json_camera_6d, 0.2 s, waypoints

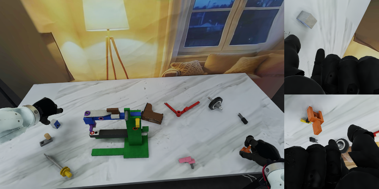R 427 227 636, -46 9 89, -67 62 -41, 31, tips 12 -124 204, 25 -151 201, -1 -111 118, 8 -116 107, 22 -114 97. L -435 105 722, -23 61 76, 20 -73 65, 40, tips -20 131 200, -8 170 194, -10 125 107, -2 127 93, 8 125 80. Camera 704, -2 -72 -70
{"right": {"position": [0.427, 0.227, 0.636], "rotation": [0.580, 0.783, 0.224, -0.674, 0.616, -0.408], "gripper": 0.031, "thumb": [0.012, -0.124, 0.204], "index": [0.025, -0.151, 0.201], "middle": [-0.001, -0.111, 0.118], "ring": [0.008, -0.116, 0.107], "little": [0.022, -0.114, 0.097]}, "left": {"position": [-0.435, 0.105, 0.722], "rotation": [-0.952, -0.302, -0.050, 0.198, -0.733, 0.651], "gripper": 0.040, "thumb": [-0.020, 0.131, 0.200], "index": [-0.008, 0.170, 0.194], "middle": [-0.010, 0.125, 0.107], "ring": [-0.002, 0.127, 0.093], "little": [0.008, 0.125, 0.080]}}

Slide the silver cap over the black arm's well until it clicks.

{"right": {"position": [0.446, 0.232, 0.638], "rotation": [0.574, 0.793, 0.204, -0.701, 0.605, -0.378], "gripper": 0.033, "thumb": [0.012, -0.124, 0.204], "index": [0.025, -0.151, 0.201], "middle": [-0.001, -0.111, 0.118], "ring": [0.008, -0.116, 0.107], "little": [0.022, -0.114, 0.097]}, "left": {"position": [-0.439, 0.111, 0.738], "rotation": [-0.931, -0.356, -0.084, 0.218, -0.725, 0.653], "gripper": 0.043, "thumb": [-0.020, 0.131, 0.200], "index": [-0.008, 0.170, 0.194], "middle": [-0.010, 0.125, 0.107], "ring": [-0.002, 0.127, 0.093], "little": [0.008, 0.125, 0.080]}}
